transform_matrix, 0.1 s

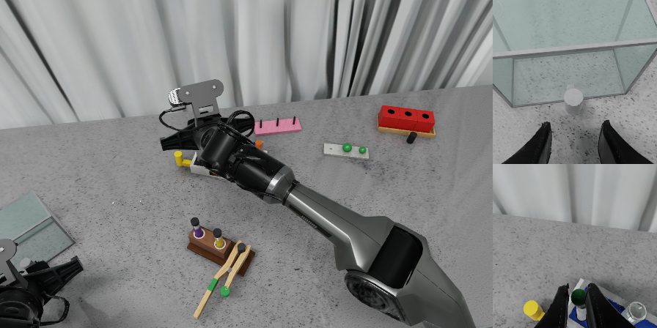R 504 72 142, 81 17 -56, 21 -98 0, 10. L 254 372 95, 67 37 -65, 48 -88 0, 33. Camera 8 50 657, 60 -8 -80, -14 -99 0
right matrix: 0.545 0.205 0.813 0.504 0.118 -0.979 0.169 0.072 0.830 0.004 -0.558 0.142; gripper: 0.010
left matrix: 0.568 0.480 0.669 0.254 0.309 -0.877 0.367 0.372 0.763 -0.002 -0.646 0.095; gripper: 0.033

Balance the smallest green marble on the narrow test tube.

right matrix: 0.559 0.200 0.805 0.506 0.111 -0.980 0.166 0.070 0.822 -0.003 -0.570 0.132; gripper: 0.005
left matrix: 0.568 0.480 0.669 0.254 0.308 -0.877 0.367 0.372 0.763 -0.002 -0.646 0.095; gripper: 0.034
